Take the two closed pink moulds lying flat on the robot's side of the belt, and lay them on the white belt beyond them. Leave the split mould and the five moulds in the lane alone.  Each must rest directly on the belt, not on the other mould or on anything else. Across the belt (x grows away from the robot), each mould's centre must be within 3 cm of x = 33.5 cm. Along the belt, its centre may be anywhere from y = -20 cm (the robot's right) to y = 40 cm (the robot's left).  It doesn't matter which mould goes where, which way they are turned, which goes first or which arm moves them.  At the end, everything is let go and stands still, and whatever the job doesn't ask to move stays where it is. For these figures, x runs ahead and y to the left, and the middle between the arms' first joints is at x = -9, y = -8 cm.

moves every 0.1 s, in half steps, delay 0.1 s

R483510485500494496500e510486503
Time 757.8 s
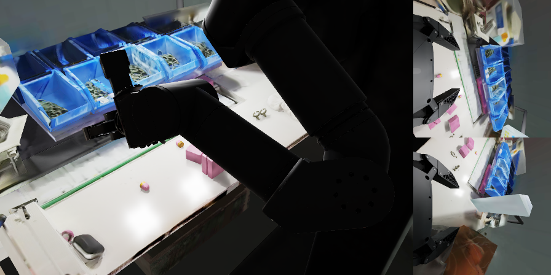C539 R581621547425559531539500592108e650587443 L445622415462558572588500547108e542584329

R442536440502476483500e536454509
R397562371501456476500e557416519
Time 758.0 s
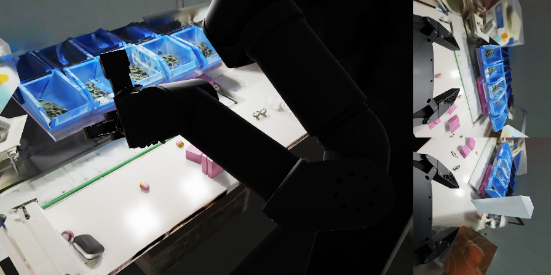C539 R578622545426561530536498593108e652584443 L445622415462558572588500547108e542584329

R378574308495446479500e565394527
R398562287487450487500e554398531
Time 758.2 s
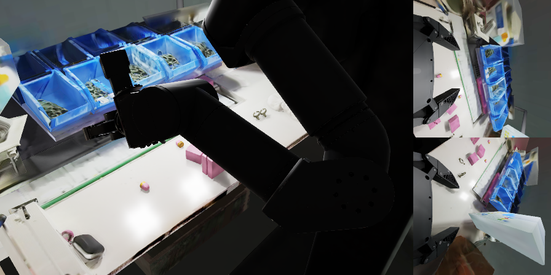C539 R567628532427566519520494598108e657576446 L445622415462558572588500547108e542584329

R439538334485466495500e534428526
R477516420492484498500e514466512
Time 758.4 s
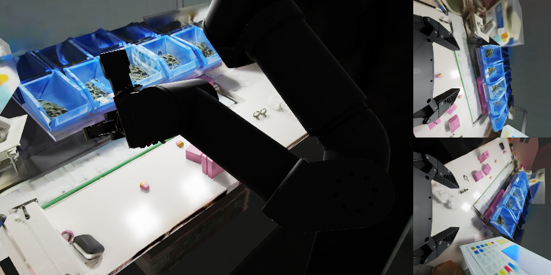C539 R558633513428569505505497600108e662567448 L445622415462558572588500547108e542584329

R497508479
hold
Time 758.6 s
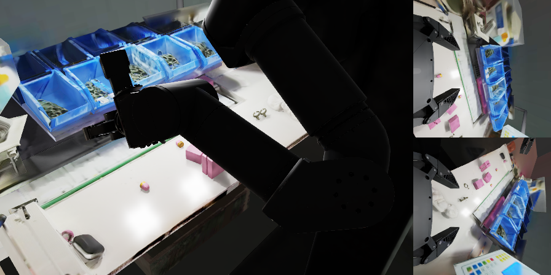C539 R556635507428570501501500600108e663564449 L445622415462558572588500547108e542584329

hold
hold
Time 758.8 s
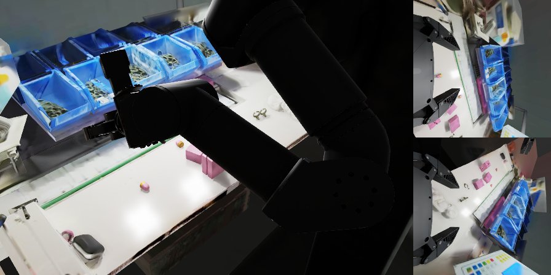C539 R556635506428570501501500600108e663564449 L445622415462558572588500547108e542584329

R493502496e499504502
R475506488496496503500e496518512
R450510475494490508500e489538526
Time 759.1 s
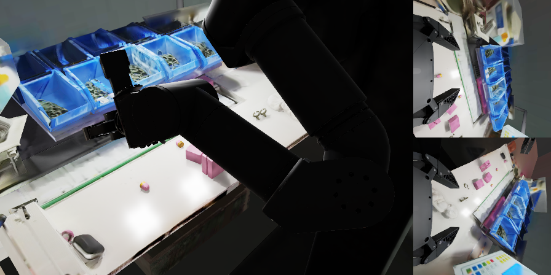C539 R555635506428570500500500600108e663565450 L445622415462558572588500547108e542584329

R428514465494484513500e483554539
R412518452494480513500e476564553
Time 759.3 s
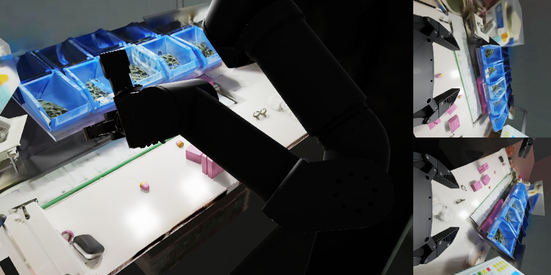C539 R549636503426567496496502600108e662569453 L445622415462558572588500547108e542584329

R401520442492474512500e467570566
R400522432494470508500e460570576
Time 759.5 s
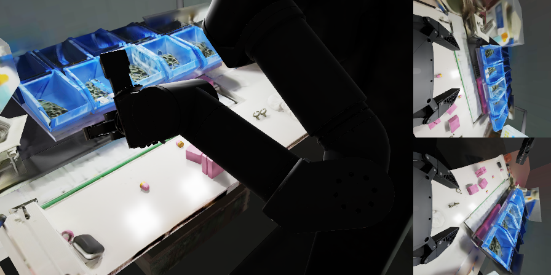C539 R541639498424564488488504599108e659576459 L445622415462558572588500547108e542584329

R407524427497466505500e456564581
R417526423501464503500e452552583
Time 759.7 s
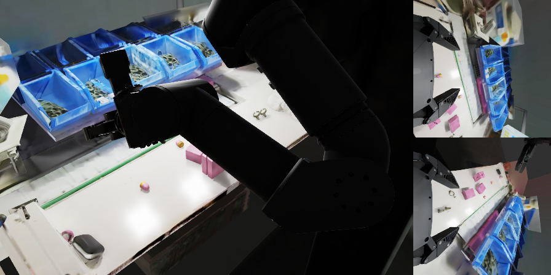C539 R531641491425562479477505597108e655582466 L445622415462558572588500547108e542584329

R435534428504464500500e451542585
R452538434506464496500e453530582
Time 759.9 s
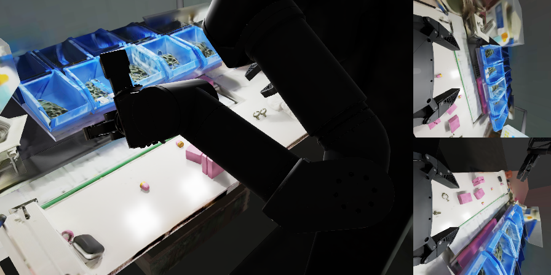C539 R524644483428562470466505594108e651587474 L445622415462558572588500547108e542584329

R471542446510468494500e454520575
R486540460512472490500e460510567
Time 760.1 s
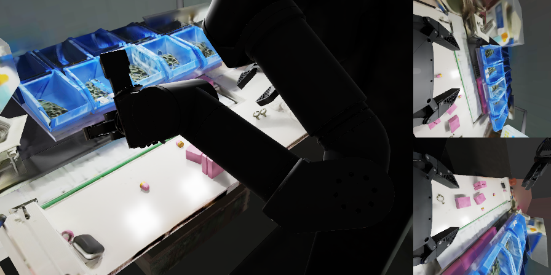C539 R520648477433564464455503589108e646590482 L445622415462558572588500547108e542584329

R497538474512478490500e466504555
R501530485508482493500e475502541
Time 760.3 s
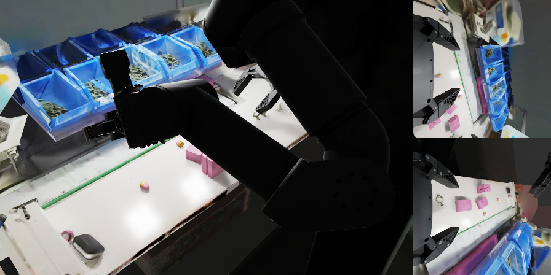C539 R519653473438568460447501585108e643591488 L445622415462558572588500547108e542584329

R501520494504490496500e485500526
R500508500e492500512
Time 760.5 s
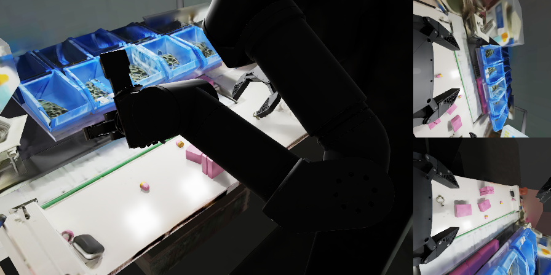C539 R519655472442570459442500582108e640591492 L445622415462558572588500547108e542584329

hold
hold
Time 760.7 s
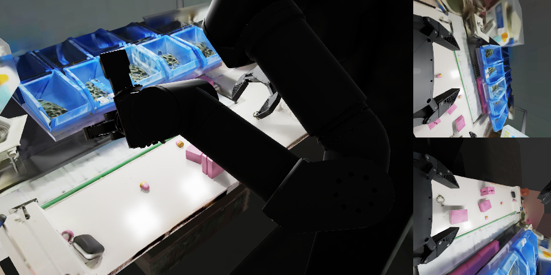C539 R519656472443571459442500581108e640591493 L445622415462558572588500547108e542584329

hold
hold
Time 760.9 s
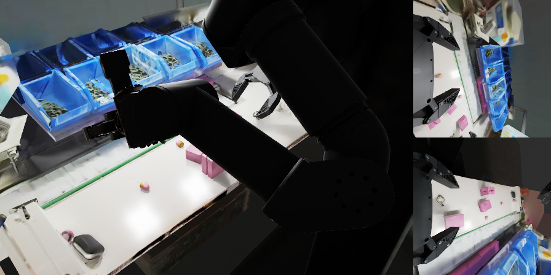C539 R519656472443571459442500581108e640591493 L445622415462558572588500547108e542584329

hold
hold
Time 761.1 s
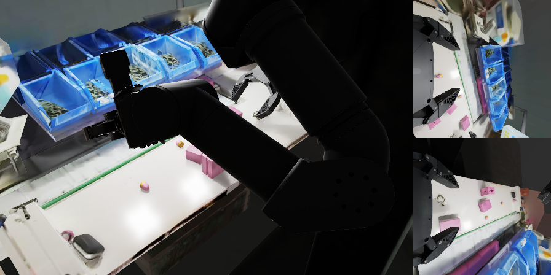C539 R519656472443571459442500581108e640591493 L445622415462558572588500547108e542584329

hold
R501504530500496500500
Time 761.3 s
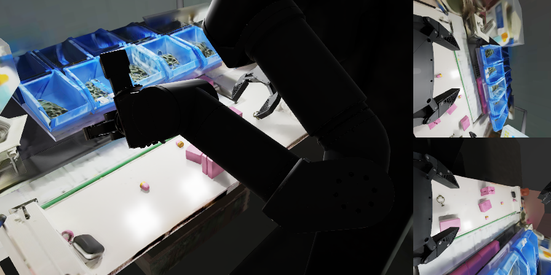C539 R519656472443571459442500581108e640591493 L445622415462558572588500547108e542584329

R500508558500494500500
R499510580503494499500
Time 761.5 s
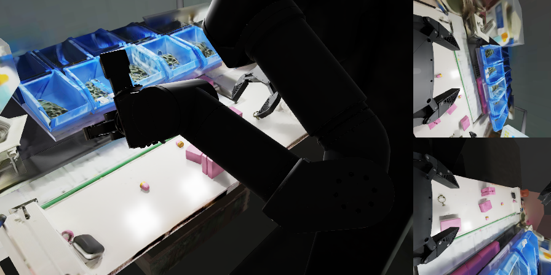C539 R520656474444571457440501580108e639590494 L445622415462558572588500547108e542584329

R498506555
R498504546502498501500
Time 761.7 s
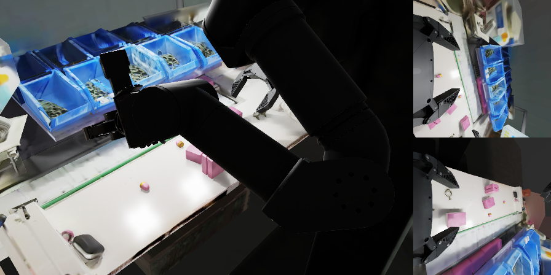C539 R520658481445571456438501579108e638589497 L445622415462558572588500547108e542584329

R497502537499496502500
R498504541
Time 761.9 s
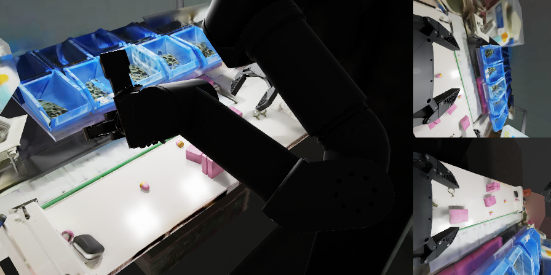C539 R520658485446571455437501578108e638589498 L445622415462558572588500547108e542584329

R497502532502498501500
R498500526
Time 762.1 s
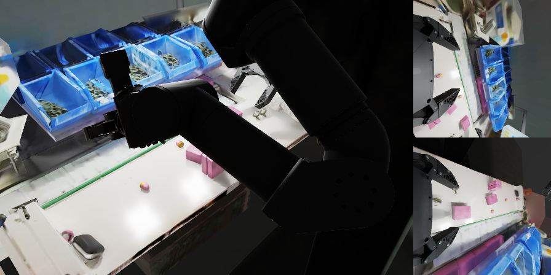C539 R520659488446571455437500577108e637589499 L445622415462558572588500547108e542584329

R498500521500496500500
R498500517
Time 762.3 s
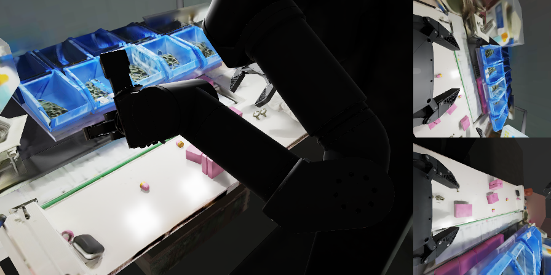C539 R520659491446571455436500577108e636589500 L445622415462558572588500547108e542584329

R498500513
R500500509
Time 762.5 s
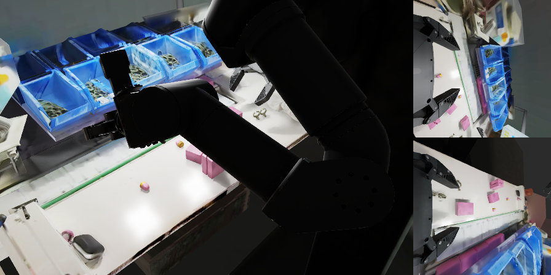C539 R519659492447571455435500576108e636589501 L445622415462558572588500547108e542584329

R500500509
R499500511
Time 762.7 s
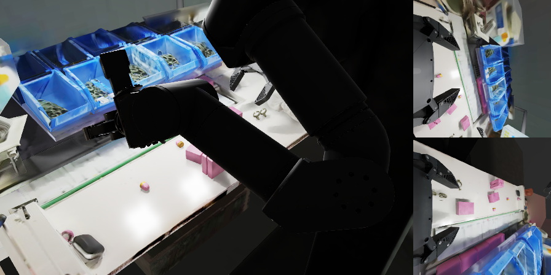C539 R520659493447571454435500576108e635589501 L445622415462558572588500547108e542584329

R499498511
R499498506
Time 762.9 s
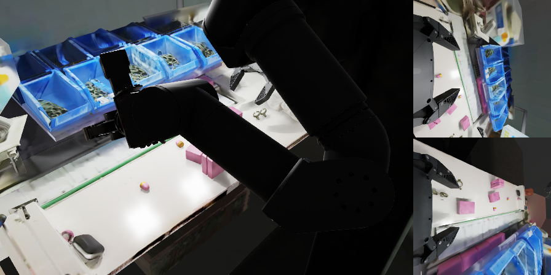C539 R520660494447571454435501576108e635589501 L445622415462558572588500547108e542584329

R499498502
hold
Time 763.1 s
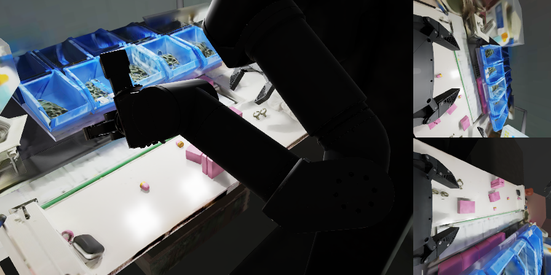C539 R520659495447571454435500576108e635589501 L445622415462558572588500547108e542584329

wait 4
R487516487500500500470
R474532471500502500470
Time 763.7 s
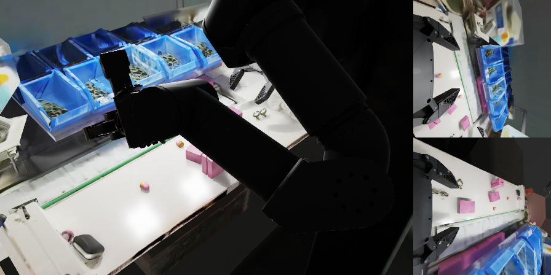C539 R519660494447571455435500576106e635590501 L445622415462558572588500547108e542584329

R468542462500504500474
R468542462499504502487
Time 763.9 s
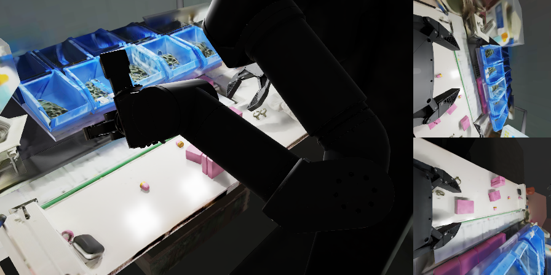C539 R517663492446572455436500577085e633592499 L445622415462558572588500547108e542584329

R476530472497502501484
R485518481498500499486
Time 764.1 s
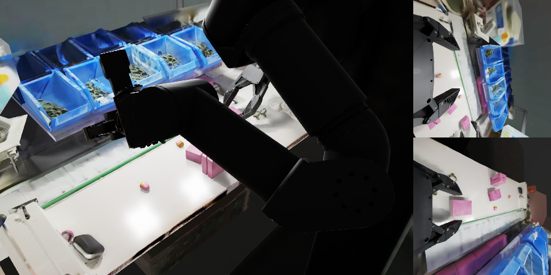C539 R514667488445571456437500578076e631595498 L445622415462558572588500547108e542584329

R492508494500500500462
R497504496500500500469
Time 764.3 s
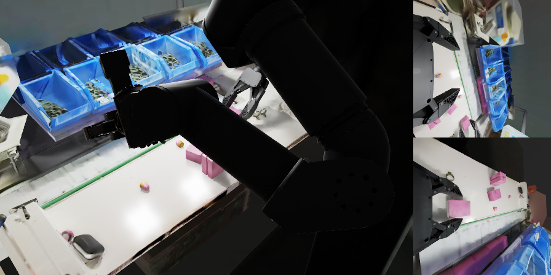C539 R513669487445571456437500578063e629597497 L445622415462558572588500547108e542584329

R498502499500500500478
R498500499500500500488
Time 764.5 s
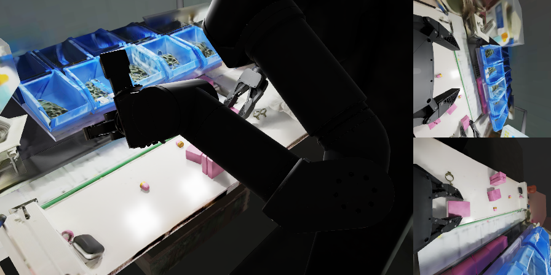C539 R512669487445571455437500578050e629597497 L445622415462558572588500547108e542584329

R498500499500500500488
R498500499502500501488
R498478499
R500458500
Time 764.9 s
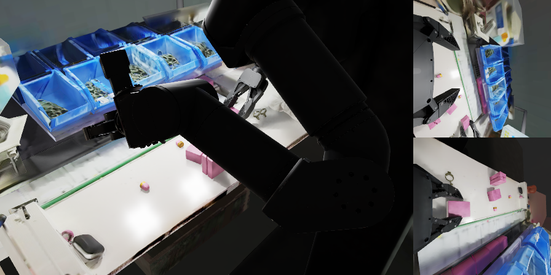C539 R513668487445571456437500578050e629597497 L445622415462558572588500547108e542584329

R497424501
R499406502
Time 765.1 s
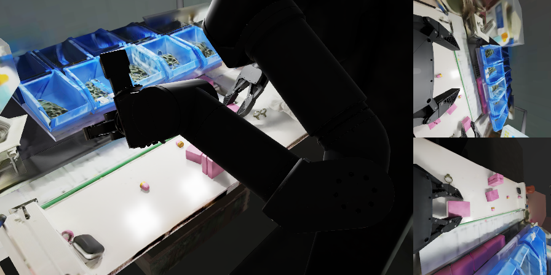C539 R513663487446571456437500578050e630595498 L445622415462558572588500547108e542584329

R496436500
R497478501
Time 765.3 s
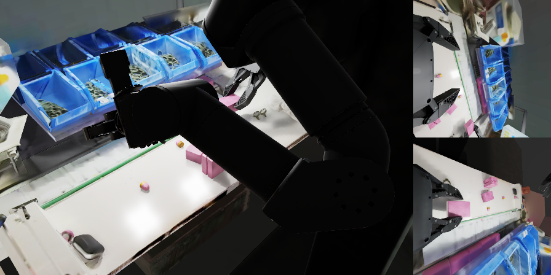C539 R512655487445571456437500578050e632593499 L445622415462558572588500547108e542584329

hold
hold
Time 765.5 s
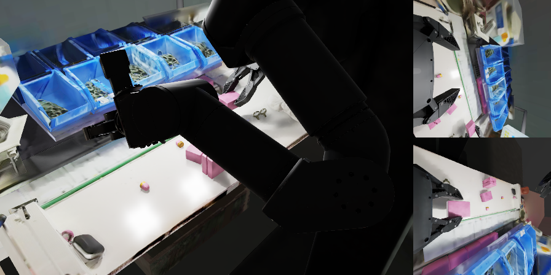C539 R512653487445571456437500578050e632593500 L445622415462558572588500547108e542584329

hold
R488500505500506500490e496506496
R462502523500522504490e486524479
R428504542499542511490e472546457
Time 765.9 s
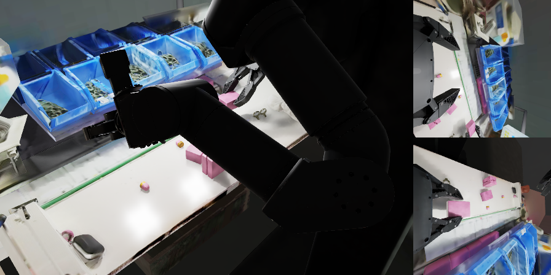C539 R511654488443571458440499580050e631594499 L445622415462558572588500547108e542584329

R415512563499560511490e459562438
R419520574496570507490e449566423
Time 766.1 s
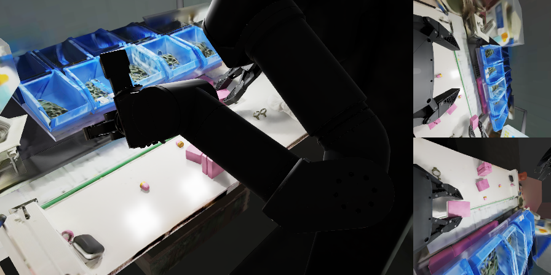C539 R503655494434569470456497590050e628599494 L445622415462558572588500547108e542584329

R437526574496572504490e440564414
R460534563494568499490e438554414
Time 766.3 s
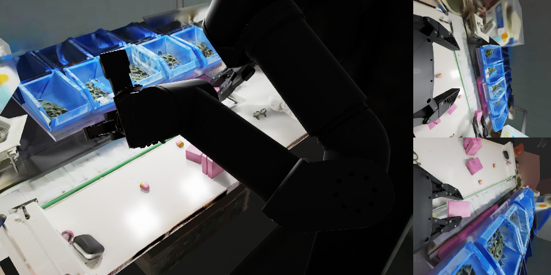C539 R496657502427568488480497598050e622606486 L445622415462558572588500547108e542584329

R481536547495558493490e441542422
R493530528495546493490e449530437
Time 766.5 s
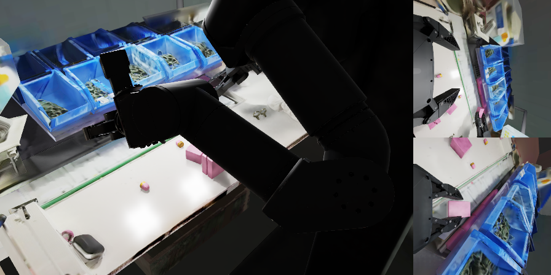C539 R493661509427569504504498600050e617611478 L445622415462558572588500547108e542584329

R497518514496528496490e467516459
R499508502496510498490e486506484
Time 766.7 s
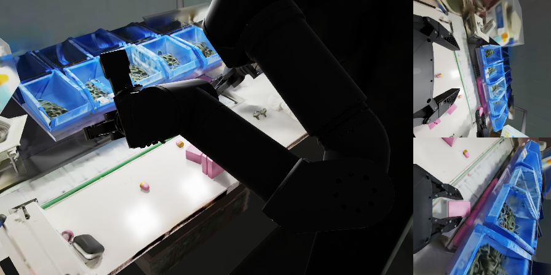C539 R492664511430571513518499598050e612613473 L445622415462558572588500547108e542584329

hold
hold
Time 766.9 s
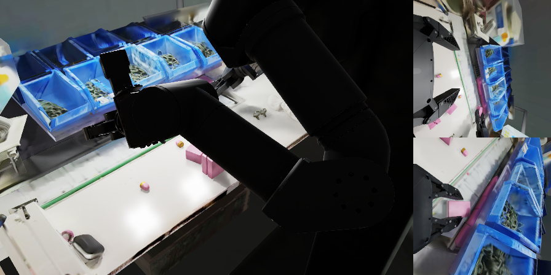C539 R492665511431571514520500598050e611614471 L445622415462558572588500547108e542584329

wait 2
R496512504
R495526506
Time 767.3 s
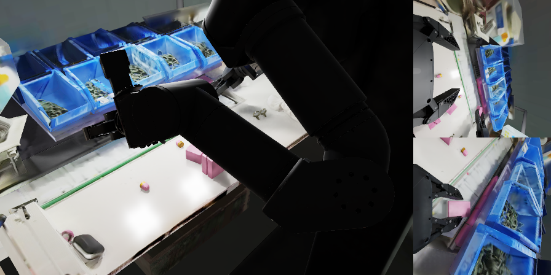C539 R492665512431571514520500598050e611614471 L445622415462558572588500547108e542584329

R498526504
R499518497
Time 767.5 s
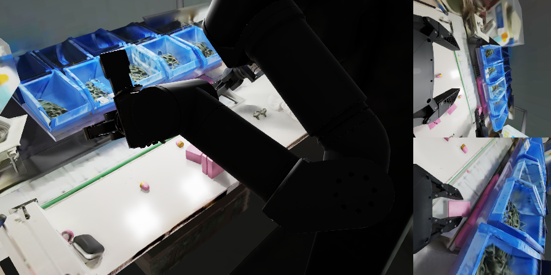C539 R492668513431571514521500598050e611614471 L445622415462558572588500547108e542584329

R497506496500500500531
R499502497500500500531e504496515
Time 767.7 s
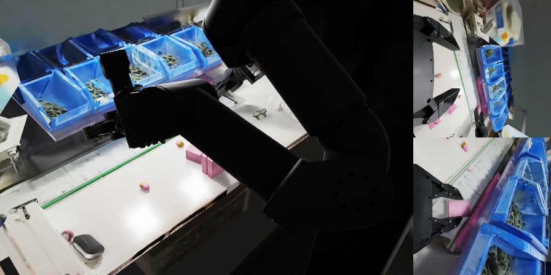C539 R492669513431571515521500598052e611614471 L445622415462558572588500547108e542584329

R504496497500500500525e509494518
R508492497501498498509
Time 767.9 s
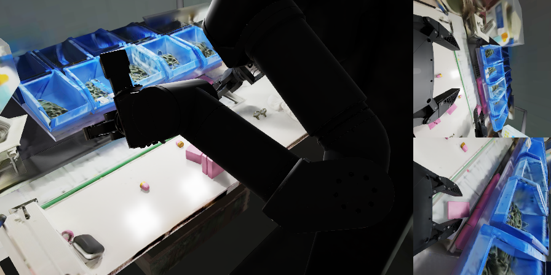C539 R492669512431571515521501598074e611614472 L445622415462558572588500547108e542584329

R521472493
R536454491
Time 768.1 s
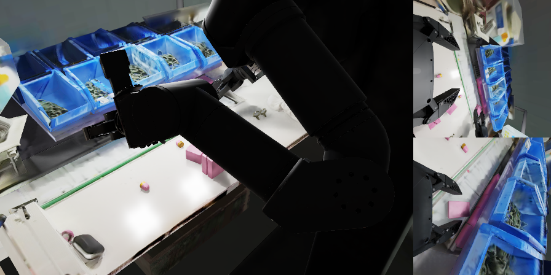C539 R493667512431571514521500598079e613613473 L445622415462558572588500547108e542584329

R549434491
R557426488
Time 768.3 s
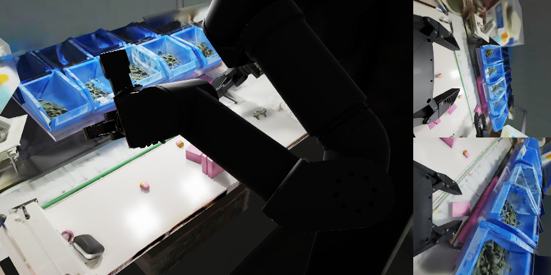C539 R496661511431571514521500598079e616612473 L445622415462558572588500547108e542584329

R537454494
R514486498
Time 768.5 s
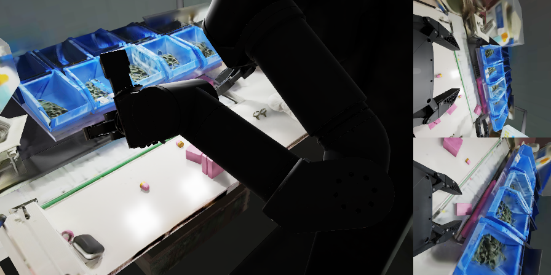C539 R501654510431571514521500598079e619611472 L445622415462558572588500547108e542584329

R504504496
R504504497
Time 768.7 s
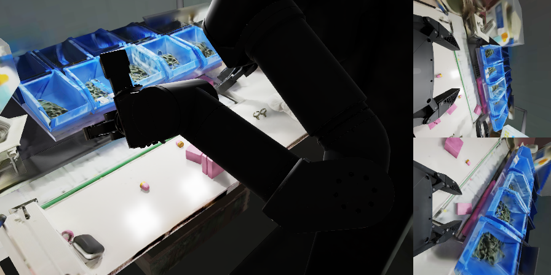C539 R502653510431571515521500598079e620611472 L445622415462558572588500547108e542584329

R504504497
R503504499
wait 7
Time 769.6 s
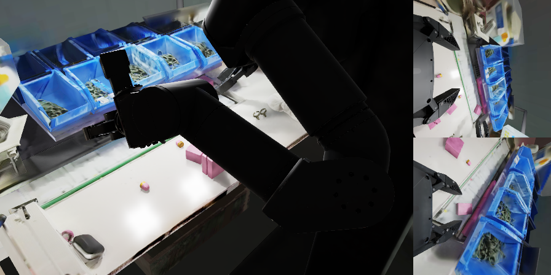C539 R502654510431571514520500598079e620611472 L445622415462558572588500547108e542584329

R495500493500498500500e497500501
R479496479499490502500e490502506
R458490459498480504500e481504515
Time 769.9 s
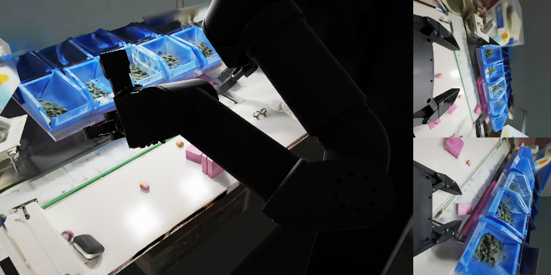C539 R502654509431571513519500598079e620611473 L445622415462558572588500547108e542584329

R441486439499470506500e471506522
R432482422501462507500e463506529
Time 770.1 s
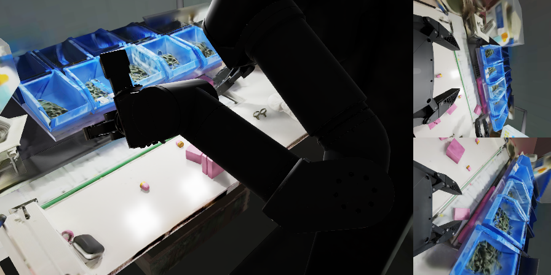C539 R497653504429570507511501599079e617611474 L445622415462558572588500547108e542584329

R432484404500454504500e456506534
R435484392503448504500e449504540
